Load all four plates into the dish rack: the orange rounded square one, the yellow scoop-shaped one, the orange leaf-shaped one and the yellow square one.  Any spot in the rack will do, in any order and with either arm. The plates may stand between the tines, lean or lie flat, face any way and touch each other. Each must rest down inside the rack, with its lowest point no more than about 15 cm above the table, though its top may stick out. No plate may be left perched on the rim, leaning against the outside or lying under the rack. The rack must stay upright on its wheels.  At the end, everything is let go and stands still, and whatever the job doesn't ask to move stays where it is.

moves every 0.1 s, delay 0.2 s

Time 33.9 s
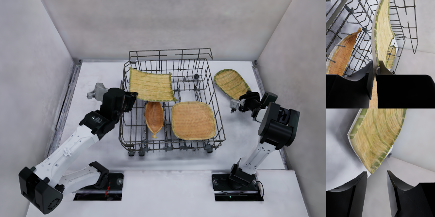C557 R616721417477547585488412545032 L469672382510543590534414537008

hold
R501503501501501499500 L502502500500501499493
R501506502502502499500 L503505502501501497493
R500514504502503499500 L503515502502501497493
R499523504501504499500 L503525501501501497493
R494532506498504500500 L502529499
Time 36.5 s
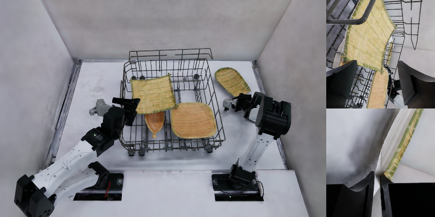C557 R612732423478548585490412546008 L470681374514535593525408531073

R501469495496504503493 L481509488486496512506
R501453494496508507493 L484514488487497512500
R500439494496512510493 L486515490488498511500
R496418496498515511493 L488521491488499512500
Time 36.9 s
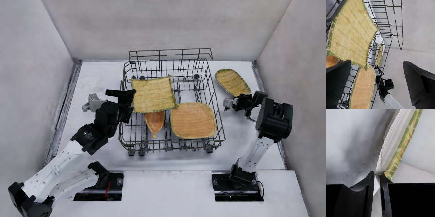C557 R611729420478553582494415553008 L467667372512533594521407530090

R492404497499516510493 L490526492488499512500
R487401496499517509493 L491529492488500512500
R484405491497518508493 L492530493488500511500
R480416486494519506493 L492529493488500511500
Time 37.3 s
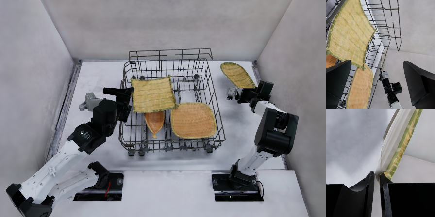C557 R610708418483556581510419558008 L466664372510533594521407530090

R478423482492520504493 L493528493488501511500
R474427479491520500493 L493526493489501510500
R472427476491522497493 L494522493491501509500
R468428475493521494493 L494520494493501507500
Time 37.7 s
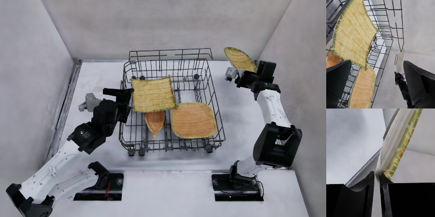C557 R599679415492560579524424561008 L465666371509536593523408533090

R466431476494521491493 L496515494494501506500
R465443478495519487493 L497511496496501504500
R465457480494519484493 L499508497497501503500
R458466481498515481493 L500503499
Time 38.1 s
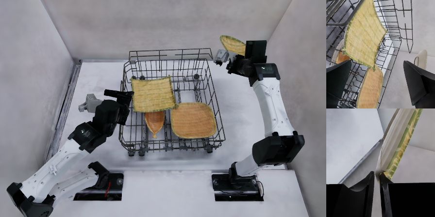C557 R583653409502564577527426561008 L464671370506542590529412539090

R451465482503511479493
R443472482509504479493
R437478482513499480493
R444499480514496484493
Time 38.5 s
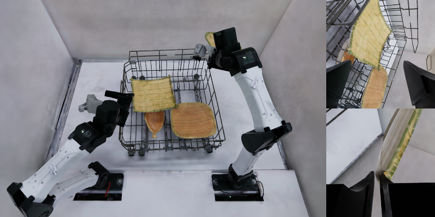C557 R564646404512566574518425564008 L464672369506544590531414540090

R450515480514495487493
R463534482513498492493
R472533483516500498493
R483531487519505504493
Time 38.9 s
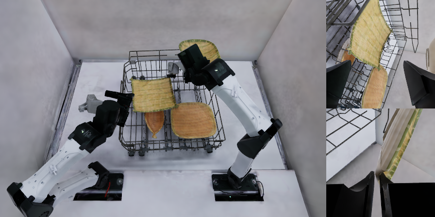C557 R542652395511564576495424565008 L464672369507544590531414540090

R491533490520508506493
R499529496519511506493
R503526500517513505493
R506515504516513504493
